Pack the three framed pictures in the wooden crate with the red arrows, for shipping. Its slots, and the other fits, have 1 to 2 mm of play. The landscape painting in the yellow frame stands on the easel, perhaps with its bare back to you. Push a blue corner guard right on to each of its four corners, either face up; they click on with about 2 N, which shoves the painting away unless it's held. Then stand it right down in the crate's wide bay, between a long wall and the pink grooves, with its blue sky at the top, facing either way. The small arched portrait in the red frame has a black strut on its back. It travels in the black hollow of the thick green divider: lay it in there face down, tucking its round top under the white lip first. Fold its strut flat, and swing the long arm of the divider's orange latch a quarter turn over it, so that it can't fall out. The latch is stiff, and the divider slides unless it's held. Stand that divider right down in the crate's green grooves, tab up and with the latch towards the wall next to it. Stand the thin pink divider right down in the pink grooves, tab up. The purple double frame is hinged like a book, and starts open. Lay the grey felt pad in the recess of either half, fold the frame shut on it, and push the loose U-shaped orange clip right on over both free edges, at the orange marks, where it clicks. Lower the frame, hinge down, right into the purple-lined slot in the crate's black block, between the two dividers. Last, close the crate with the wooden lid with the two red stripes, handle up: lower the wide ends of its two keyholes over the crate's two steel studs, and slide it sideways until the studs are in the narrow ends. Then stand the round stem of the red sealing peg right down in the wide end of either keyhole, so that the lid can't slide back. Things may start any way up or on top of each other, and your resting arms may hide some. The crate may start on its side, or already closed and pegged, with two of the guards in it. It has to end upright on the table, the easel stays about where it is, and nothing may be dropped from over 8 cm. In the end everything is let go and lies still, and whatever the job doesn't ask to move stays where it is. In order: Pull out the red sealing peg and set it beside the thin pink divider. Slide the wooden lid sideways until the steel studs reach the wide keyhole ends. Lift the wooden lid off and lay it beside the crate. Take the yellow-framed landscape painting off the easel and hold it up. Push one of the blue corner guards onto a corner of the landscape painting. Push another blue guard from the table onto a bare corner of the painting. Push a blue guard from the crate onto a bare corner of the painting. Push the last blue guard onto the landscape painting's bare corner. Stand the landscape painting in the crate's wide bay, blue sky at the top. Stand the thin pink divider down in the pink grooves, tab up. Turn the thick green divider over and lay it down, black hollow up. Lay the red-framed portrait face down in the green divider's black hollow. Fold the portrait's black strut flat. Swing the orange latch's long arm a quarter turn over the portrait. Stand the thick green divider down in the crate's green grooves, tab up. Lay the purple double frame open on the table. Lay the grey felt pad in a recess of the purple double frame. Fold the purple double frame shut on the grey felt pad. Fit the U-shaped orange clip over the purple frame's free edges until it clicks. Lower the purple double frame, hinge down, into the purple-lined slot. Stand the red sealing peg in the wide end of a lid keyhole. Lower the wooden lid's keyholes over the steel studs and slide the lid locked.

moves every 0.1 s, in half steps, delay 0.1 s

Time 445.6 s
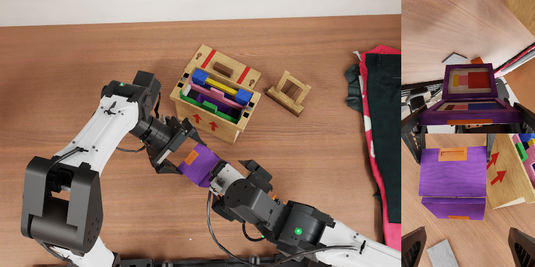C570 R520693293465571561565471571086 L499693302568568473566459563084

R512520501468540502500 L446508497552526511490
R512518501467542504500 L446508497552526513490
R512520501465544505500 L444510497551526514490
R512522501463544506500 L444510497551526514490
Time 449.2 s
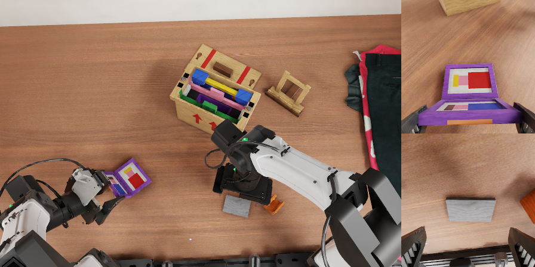C570 R528715285494597476597500476086 L450710292560559553566500425084

hold
hold
hold
hold
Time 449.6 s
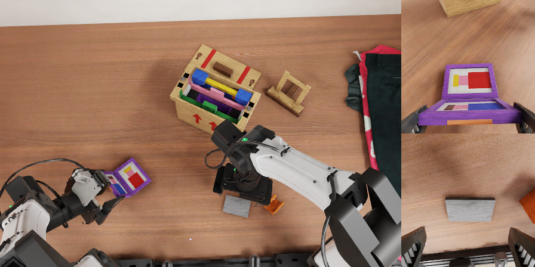C570 R528715285494597476597500476086 L450710292561558554566501425084

hold
hold
hold
hold
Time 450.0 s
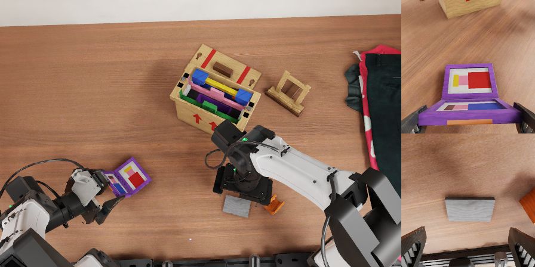C570 R528715284494597476597500476086 L450710293561558554566501425084

R501508497 L500506500
R499516494 L500512500502500499490
R499528489 L501518497
R496532491498502501500 L503518497
R497522495 L501512497
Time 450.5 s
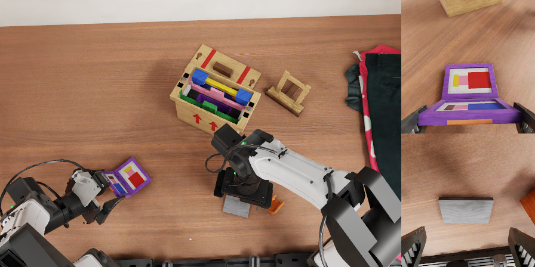C570 R529719282496597474597498476086 L450713293561557555566502425084

R497520497 L502508499
R493518499 L502508499
R494516501 L504506498
R496514500 L503506497
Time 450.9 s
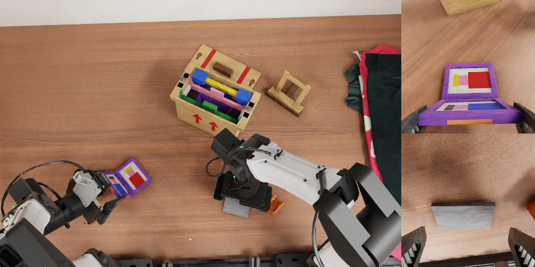C570 R529722281496596473597497476086 L450713293561556555566502425084

R494514501 L503504497
R494516501 L503504497
R494512501 L501504497
R495512503 L501504497
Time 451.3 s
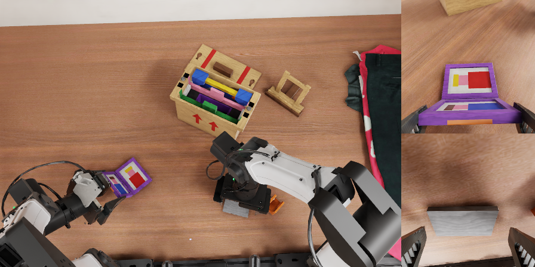C570 R529724280496596473597497476086 L450714293561556555566502425084

R495512503 L501504497
R495510503
R495506503
R494502505
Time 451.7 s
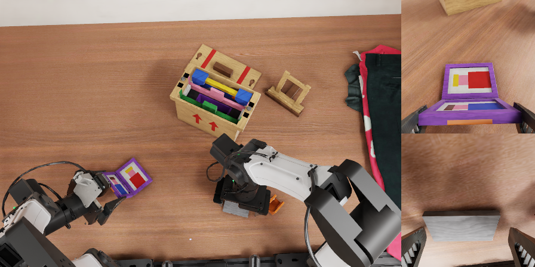C570 R529726280496596473597497475086 L450714293562556555566501425084

R494502505
R494502505
R494502505
R495502504
hold
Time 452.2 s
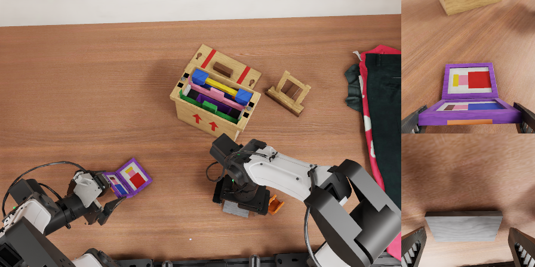C570 R528726280495596473597498475085 L450714293562556555566501425084

hold
hold
hold
R501500502502500499460
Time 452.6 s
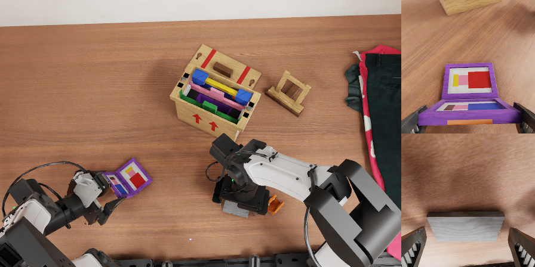C570 R528726280495596474597499475085 L450714293562556555566501425084

R501500502502500499460
R504500498500500500460
R504500500500500500460
R504500498500500500460
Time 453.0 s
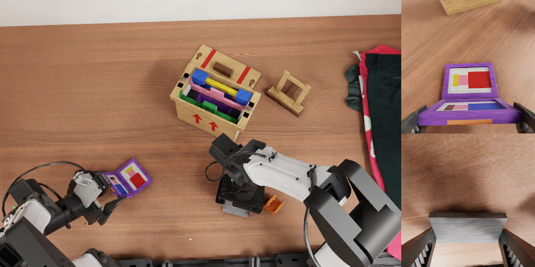C570 R527726280494596474597500475065 L450714293562556555566501425084

R504500498
R504500498
R493486510505500502490
R483472521510500507490
R479458521508500507490
R475446523508502507490
R442442531508510507490
R412448539506518508490
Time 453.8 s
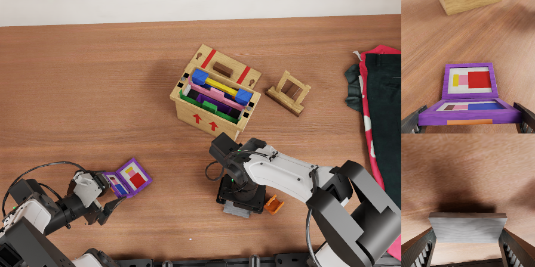C570 R527723280495596473597498475065 L450714293562556555566501425084

R418460532505518506490
R420476526500522504490
R415482522497524503490
R399480529499526507490
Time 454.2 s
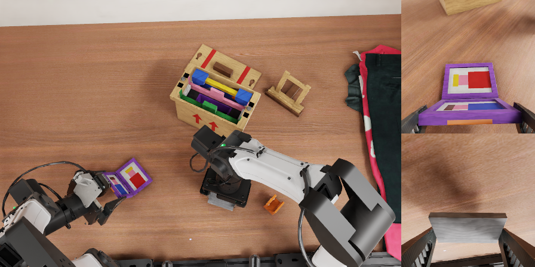C570 R516719285493597477595499467065 L450714293562556555566501425084

R420478522499522507490
R422478521498522505490
R413478522498524505490
R398480527499526507490
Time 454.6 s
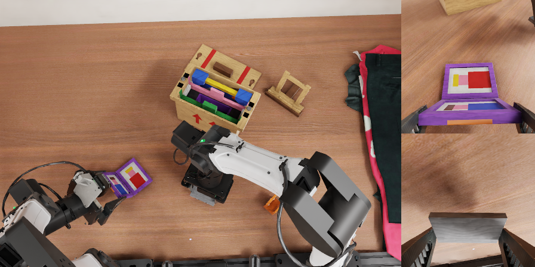C570 R505719288490597478591500458065 L450714293562556555566501425084

R421480519498522505490
R422480518498522505490
R415480522498524505490
R398478527499526507490
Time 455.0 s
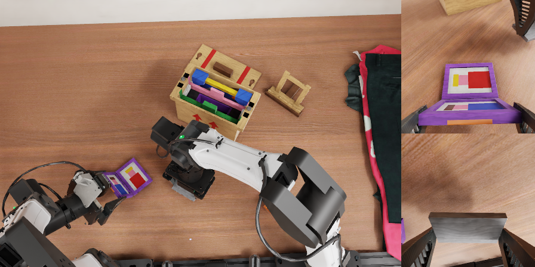C570 R493718291487597479586500449065 L450714293562556555566501425084

R422480518496520506490
R422480518496522506490
R417480521498522505490
R399480525499524507490
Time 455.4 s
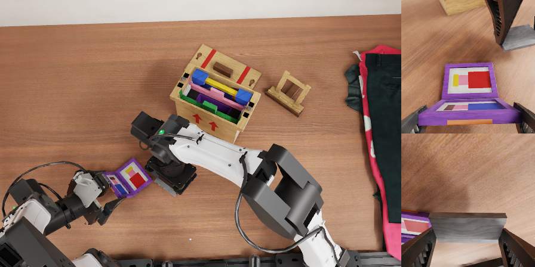C570 R482717295485597480580500440065 L450714293562556555566501425084

R424482513498520505490
R428488516498520505490
R431490517497520503490
R425492519499520507490
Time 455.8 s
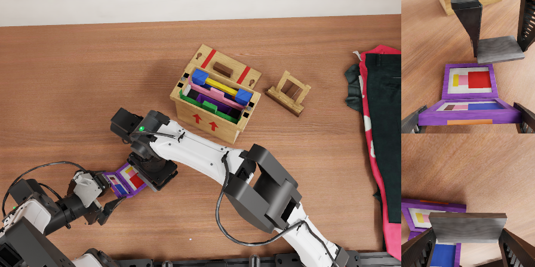C570 R470717298483597482574500432065 L450714293562556555566501425084

R433492513498518505490
R444490508498514505490
R459496506500510504490
R470504503499508503490
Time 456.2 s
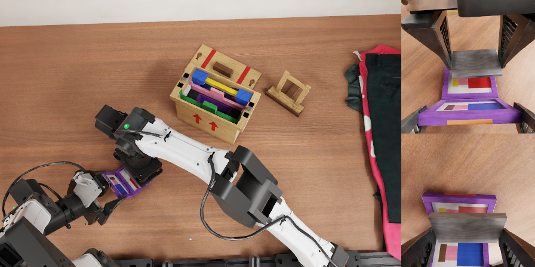C570 R462718300481597483568501427065 L450714293562556555566501425084

R478508501
R480508500
R480506500499504503490
R480504500
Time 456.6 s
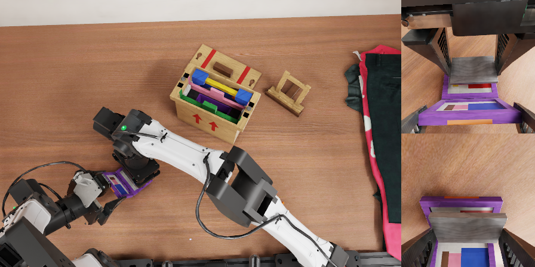C570 R461721300482597482566498425065 L450714293562556555566501425084

R478506501499502503490
R478500501
R479494503
R481490502
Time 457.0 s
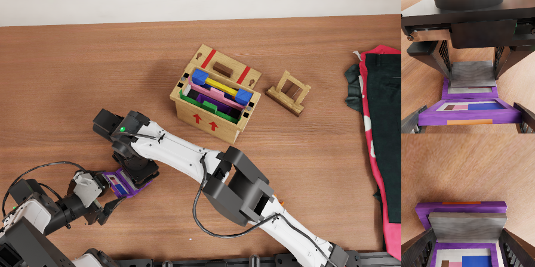C570 R460723300482597482565497424065 L450714293562556555566501425084

R481488502
R483488501
R483488501
R487492500
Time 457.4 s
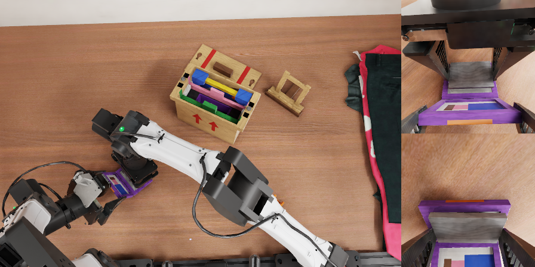C570 R459723301481597482565499424065 L450714293562556555566501425084

R493496499
hold
hold
hold
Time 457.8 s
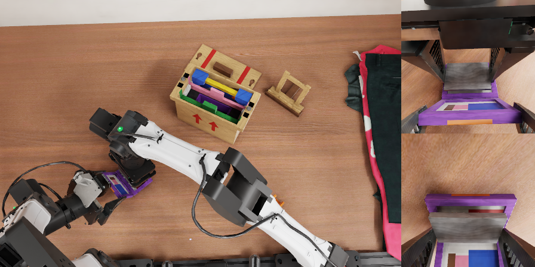C570 R458722301480597483565500424065 L450714293562556555566501425084

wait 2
R500502500
R499504498500496500490
R501508497
R502510499
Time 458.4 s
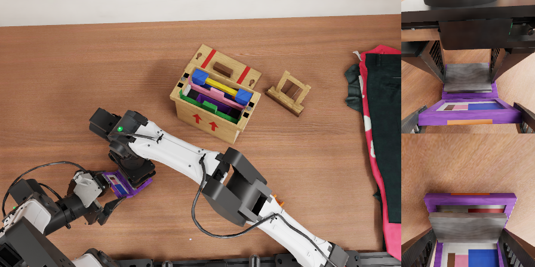C570 R458722301480596482565499424065 L450714293562556555566501425084

R504510498499498498490
R505512496
R505514496
R503512497499498498490
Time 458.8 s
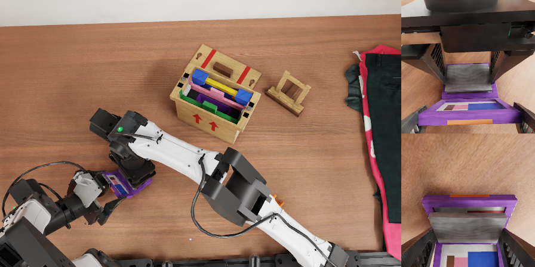C570 R458723300481596482565499424065 L450714293562556555566501425084

R506514495
R507514497498498496490
R507514497
R505512497
R504510498
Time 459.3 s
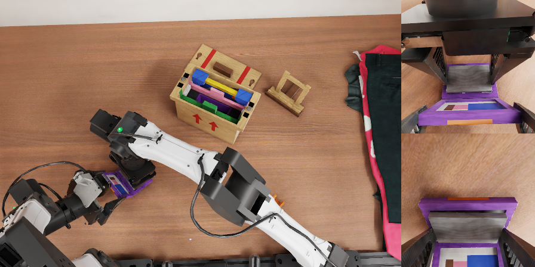C570 R458724300481596482565498424065 L450714293562556555566501425084

R504510498
R504508498
R504508498
R504510498
R502508499
R504508498
R504508498
R504508498
R504508498
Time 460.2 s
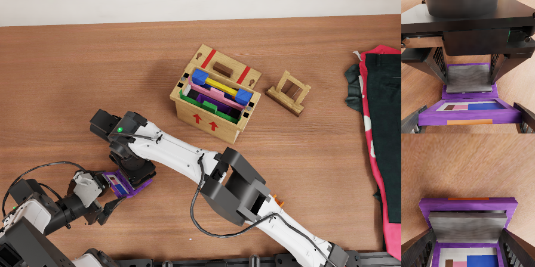C570 R458724300481596482565498424065 L450714293562556555566501425084

R505508497
R503506497
R505506496
R505506496
R506508495
R506508495498500496490
R508508494
R505508496
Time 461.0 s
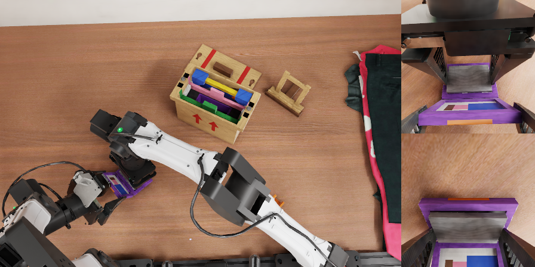C570 R458724300481596481566498425065 L450714293562556555566500425084

R503508497
R503508497
R501508497
R501508497
R501508497
R501508497
R501508497
R501508497
R501508497
R501508497
R501508497
R501508497
R501508497
R501508497
R501504497499500498514
R501500497500500500509
R499500498500500500507
R498500501
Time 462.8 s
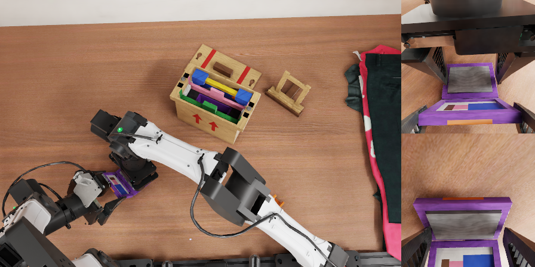C570 R459724299482596480566497425074 L450714293562556555566500425084

R500500500
R501500497499500498500
R503500497
R503500497
hold
R503500497
R503500497
R503500497
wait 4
R502484510501502502500
R504470522504504505500
R505456524504504505500
R506444522503504507500
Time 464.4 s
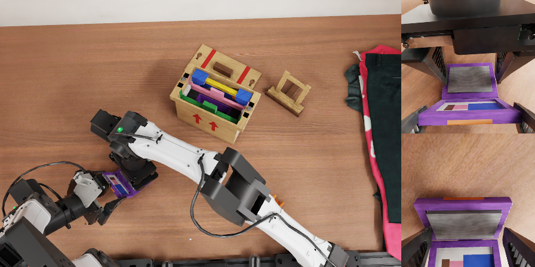C570 R459723299482596480566496425074 L450714293562556555565502424084

R523436520502504504500
R541428516501504502500 L498500501496496495490
R565420507503506505500 L499498503495496498490
R582412497503508512500 L499498503493496499490
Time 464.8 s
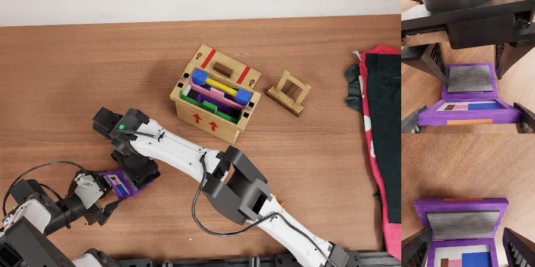C570 R462722299482596478566495425074 L452714292564555553562504422084

R586408495504508514500 L491496509495492503490
R594416489502510510471 L483492517493488510490
R574426494507508519471 L485492516489488514490
R568424495507506525487 L492494512483488515490
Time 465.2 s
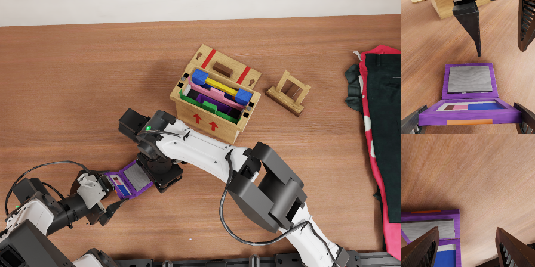C570 R478718295483596476564492424052 L452713292562557553561506421084

R543422502509506524500 L493496510482486508490
R543424507510506526500 L492490517481484511490
R551430505510506526500 L489484525479484516490
R570430499507506525500 L486476533479482521490
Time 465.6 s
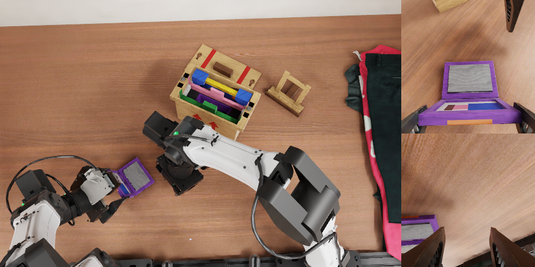C570 R488715291478595476563495422045 L453713293557565550560509420084

R544432508509506524500 L483478530483480515490
R543434511512504525500 L489480523482478513490
R551440510512504525500 L500480520479478512490
R571442507510506526500 L505478520475478514490
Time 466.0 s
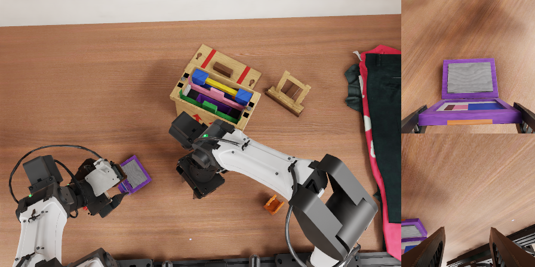C570 R500712289473593476561498421045 L452712296547576544559511420084

R543442513512504525500 L501480517481478507490
R543446513512502525500 L501482517481476507490
R551450510511502524500 L508484516479478507490
R570450509511504524500 L510486517476478511490
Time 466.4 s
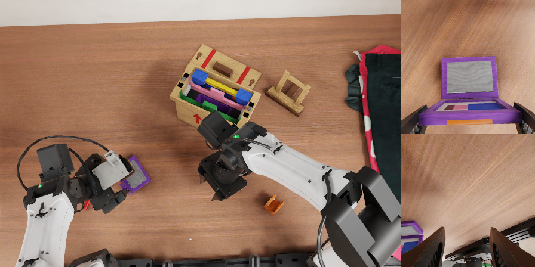C570 R511710288467591476559500419045 L453712297537585537558510419084

R548450513513502523500 L508486516480476505490
R549454515513502523500 L509488515480476505490
R560458514511502524500 L512488516479476507490
R576460516511504524500 L517488518477478513490
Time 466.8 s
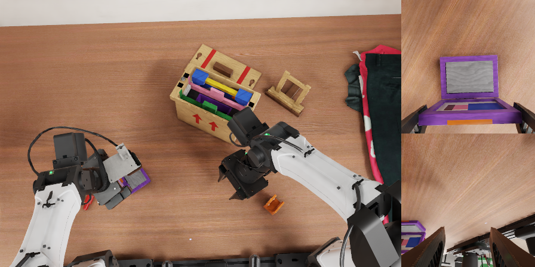C570 R523708289460589477555504416045 L454712298525593527558507419084

R575464520512502525500 L517488518478476515490
R573468524510498526500 L516488519479474516490
R574474525510498526500 L516488521481474516490
R569472539516496526500 L516490521483474515490
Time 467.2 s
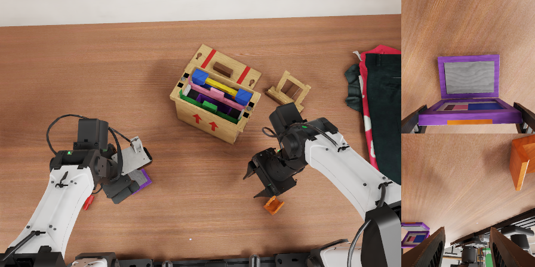C570 R536706290453585477550504414045 L456713298514598516557505418084

R566472547520496524500 L516490521483474517490
R564468558524496524500 L516490521485474516490
R548462561527496521500 L514490520490474511490
R553466566528496518500 L514490520493474510490
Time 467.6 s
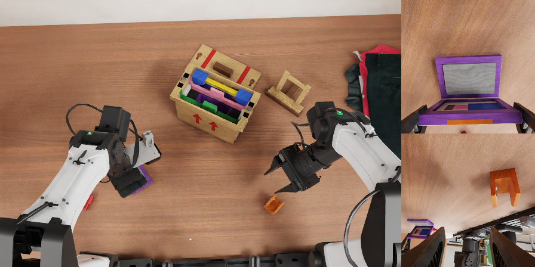C570 R549706294443579477548508412045 L458714300499600504557504418084

R561470564524498518500 L515490517493476510490
R574476569521502517500 L517492518492476510490
R555476556523500511500 L517492517496476506490
R546478556525496511500 L509490509502474499514
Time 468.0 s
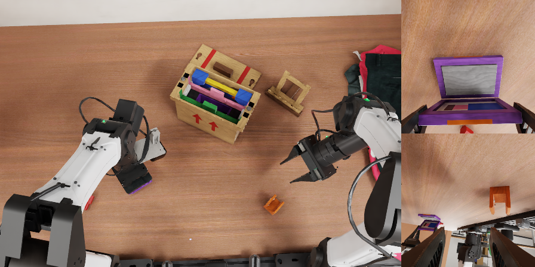C570 R558706299437575477545512412045 L458714301492600498557503418084

R545476559521496512500 L502488499504474494509
R536478554519498509500 L501486497510476484507
R523478540521500503500 L502486495516478477500
R511474528521500502500 L502484490522480468500
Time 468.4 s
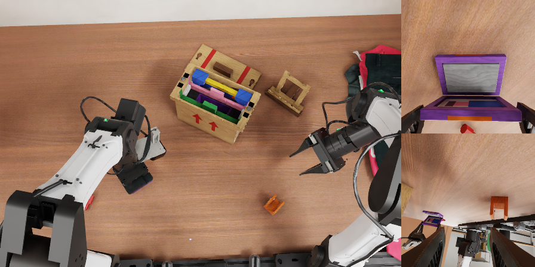C570 R563707304434571477547515413045 L457714301490600499559505419090

R510472526518502501500 L508486488525484460500
R510472526516504501500 L509486487526488455500
R511472528515504500500 L513486485526492452500
R508476523513504500500 L516486486526494451500
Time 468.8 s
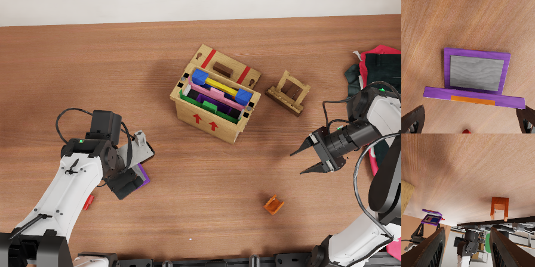C570 R564706305433571478548518414045 L454713300503599514562509422090

R504482514511502499500 L518484487527496448500
R503484505508502498500 L522484490527498448500
R502488504505502497500 L524482491528498447500
R502494504 L525480493528500447469
